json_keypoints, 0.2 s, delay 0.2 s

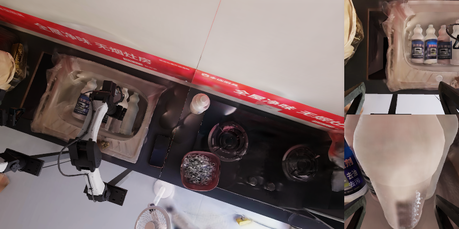R 389 -137 7, -18 -1 -98, 0 -100 1, 90. L 280 177 295, 45 2 -89, 2 -100 -1, 98. Camera 375 -464 1123, 10 3 -99, 32 -95 0
{"right": {"points": [409.8, -135.8, 125.0, 388.5, -81.9, 6.4, 388.7, -192.2, 7.5]}, "left": {"points": [226.7, 175.5, 402.5, 281.6, 118.2, 294.8, 279.0, 236.4, 295.5]}}

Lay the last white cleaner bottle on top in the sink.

{"right": {"points": [416.3, -158.7, 231.7, 430.5, -117.3, 105.4, 423.4, -233.8, 121.4]}, "left": {"points": [226.7, 175.5, 402.5, 281.6, 118.3, 294.7, 279.1, 236.4, 295.5]}}
